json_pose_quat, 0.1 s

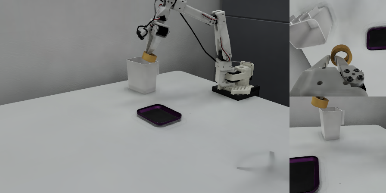R 232 -117 147, 31 -17 -94, 14 98 -13, 8. Camera 738 603 340, -52 -77 -35, -83 56 0
{"arm": {"position": [0.232, -0.117, 0.147], "rotation": [0.160, 0.060, 0.982, -0.077], "gripper": 0.008}}

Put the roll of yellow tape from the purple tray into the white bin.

{"arm": {"position": [0.222, -0.146, 0.147], "rotation": [0.156, 0.027, 0.982, -0.102], "gripper": 0.000}}
